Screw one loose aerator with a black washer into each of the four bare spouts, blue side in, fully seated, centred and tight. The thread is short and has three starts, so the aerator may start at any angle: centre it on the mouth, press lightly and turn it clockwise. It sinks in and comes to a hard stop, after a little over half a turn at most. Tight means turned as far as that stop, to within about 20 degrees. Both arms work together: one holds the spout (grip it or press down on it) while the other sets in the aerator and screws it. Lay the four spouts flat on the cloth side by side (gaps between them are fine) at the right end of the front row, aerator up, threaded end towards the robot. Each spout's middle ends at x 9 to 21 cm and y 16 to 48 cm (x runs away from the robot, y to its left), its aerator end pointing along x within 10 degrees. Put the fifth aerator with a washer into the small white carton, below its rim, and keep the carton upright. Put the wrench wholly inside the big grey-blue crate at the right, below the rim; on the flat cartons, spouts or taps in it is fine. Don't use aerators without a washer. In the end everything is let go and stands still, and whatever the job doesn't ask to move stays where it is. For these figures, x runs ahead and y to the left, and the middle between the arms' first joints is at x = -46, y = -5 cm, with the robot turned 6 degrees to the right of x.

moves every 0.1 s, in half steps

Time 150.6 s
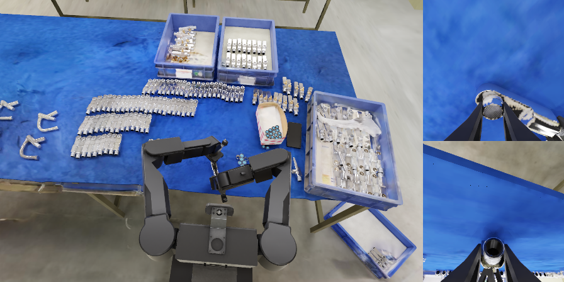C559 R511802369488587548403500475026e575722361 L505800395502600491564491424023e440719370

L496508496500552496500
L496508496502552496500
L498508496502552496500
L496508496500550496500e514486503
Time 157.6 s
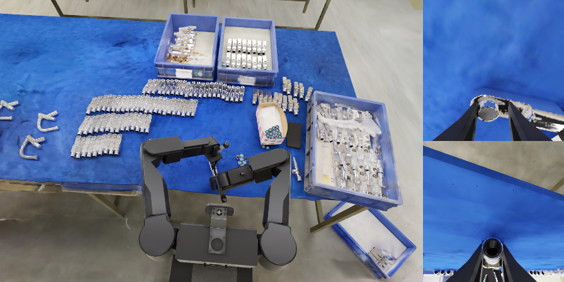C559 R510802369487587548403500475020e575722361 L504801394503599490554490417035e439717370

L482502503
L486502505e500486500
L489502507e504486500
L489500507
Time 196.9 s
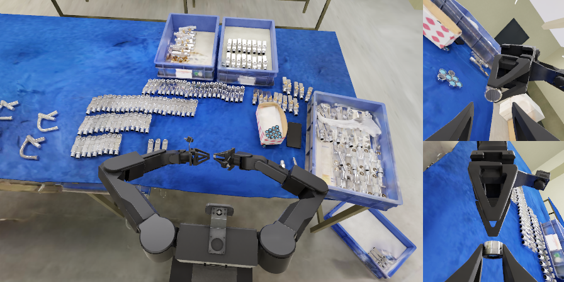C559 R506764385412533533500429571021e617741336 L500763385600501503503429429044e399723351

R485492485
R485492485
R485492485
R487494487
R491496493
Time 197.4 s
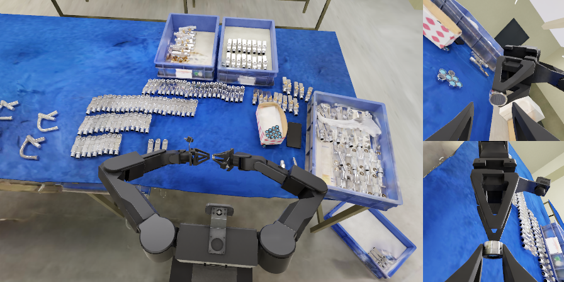C559 R504763383411532532500429570021e617741336 L500763385600501503503429429044e399723351

R496498498
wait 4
L506496496
L511496491
L515492487
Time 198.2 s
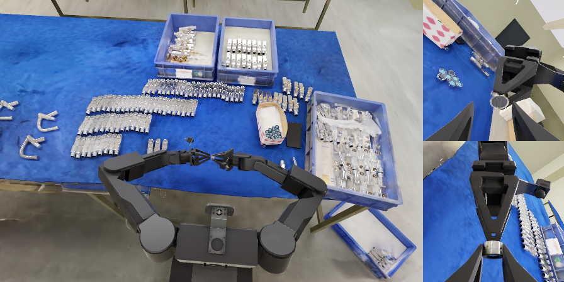C559 R504763383411532532500429570021e617741336 L501763384600502504504429430044e399723351

L511492489
L513492493
L516494497
L518492497
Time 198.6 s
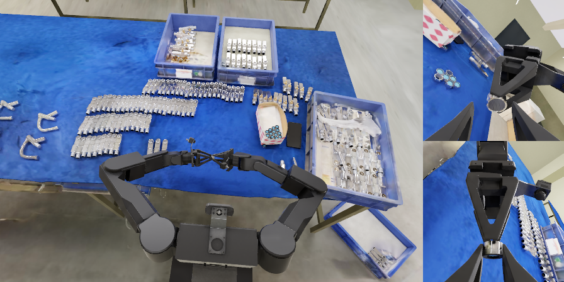C559 R504763383411532532500429570021e617741336 L503763383600502503504429430044e400723352

L516492497
L512494499
L506494500
L504494500
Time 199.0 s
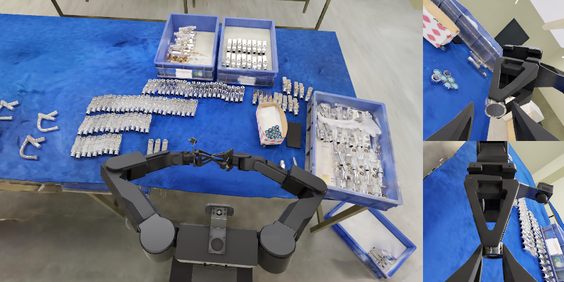C559 R504763383411532532500429570021e617741336 L505763383600501503503429430044e401723352

L502494500
L502494500
L502494500
L502496500
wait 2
L500498500500500498494
L500498500500500498494
L500498502500500500488
L500498502500500500488
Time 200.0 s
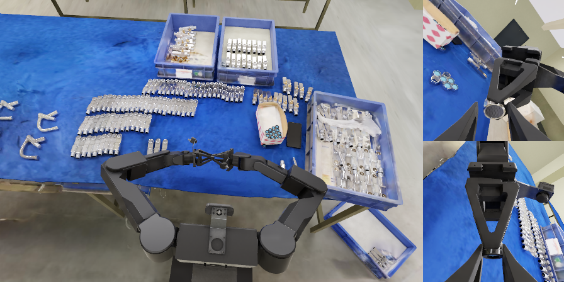C559 R504763383411532532500429570021e617741336 L505763383600501503503429430030e401723352

L500500502500500500488
L500500500500500500488
L500500502500500500488
L500500500500500500488
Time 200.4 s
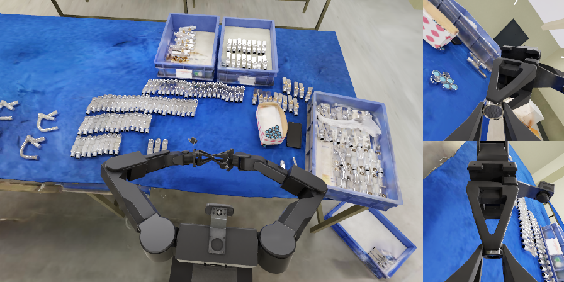C559 R504763383411532532500429570021e617741336 L505763383600501503502429430023e401723352

L500500502500500500494
L500500502500500500494
L500500502500500500494
L500500502500500500504
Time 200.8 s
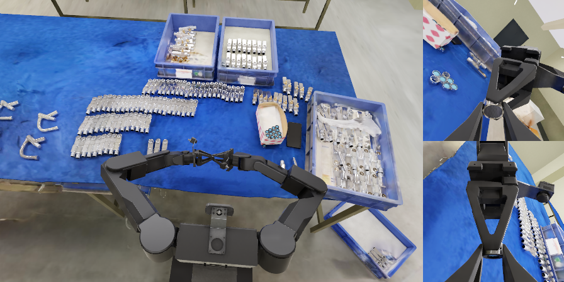C559 R504763383411532532500429570021e617741336 L505763383600501503502429430023e401723352

R500500500500500498517
R502500500500500500517
R500500498500500500512
hold
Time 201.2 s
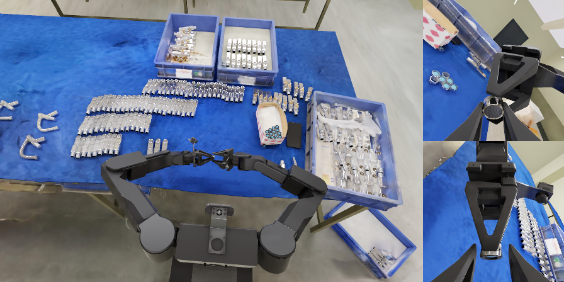C559 R504762383411532532499429570037e617740336 L505763383600501503502429430023e401723352

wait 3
R512502497
R524502498
R558504501492506499500 L488500499
R589508505484514495500 L476500498
R601514506471530488500 L452504504497496512500
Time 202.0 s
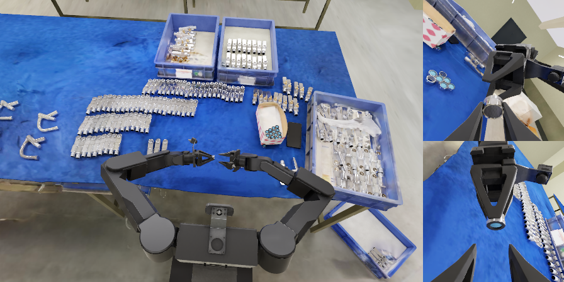C559 R515765383414538534503437578037e623738330 L504763382600502501502428430023e400722352

R593512505463540485500 L431508512494490525500
R582504497463538487500 L429502518489484539500
R584504499461540487500 L445496514486484549500
R589508503461542485500 L458494503486488551500e467444463
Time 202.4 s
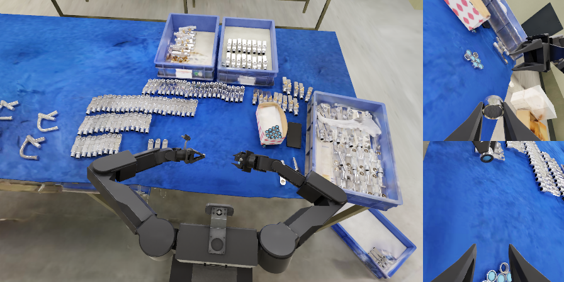C559 R532769383430558542523463590037e630733322 L492767387593535510533428439023e393712345

R589512503461540485500 L460496503486488549500e471460466
R586512501461540487500 L460496505486486547500
R588516501459542485500 L460498507486488551500
R588520499459542485505 L463492511488488551500e506462498
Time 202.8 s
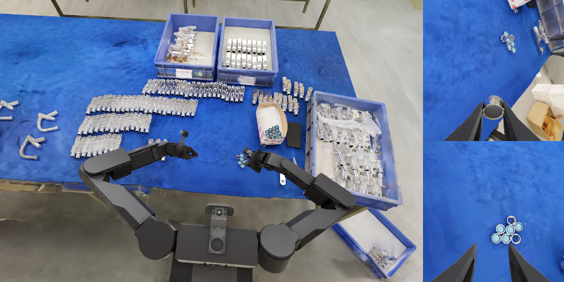C559 R548772382449578538547488588038e635728317 L481769390571569514567442454023e391703342

R587518503461542485505 L467506509486488551500e515480509
R591520505465548487500 L474512504484490547500
R595520510471554488500 L472516506484490551500
R597524504471556488500 L465508519488488553500
